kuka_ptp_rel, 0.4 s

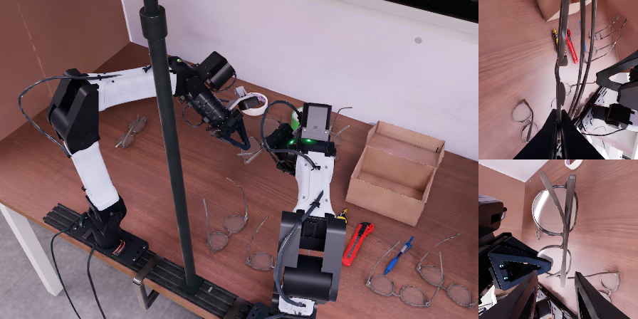R joints 20 70 57 -29 -33 42, 288 -39 252, 38 74 -56, 9 -63 -77, 37. L joints -22 87 73 -50 39 -10, 286 25 225, 9 -71 -69, -38 -67 64, 4. Camera -430 -374 1021, 60 35 -72, 50 -87 0

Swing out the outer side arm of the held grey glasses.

R: PTP_REL {A1 -0.02, A2 -0.01, A3 -0.10, A4 0.17, A5 -0.03, A6 -0.04}
R: GRIP(36.2)
L: PTP_REL {A1 -0.06, A2 -0.20, A3 -0.19, A4 0.07, A5 -0.02, A6 -0.14}
L: GRIP(0.0)
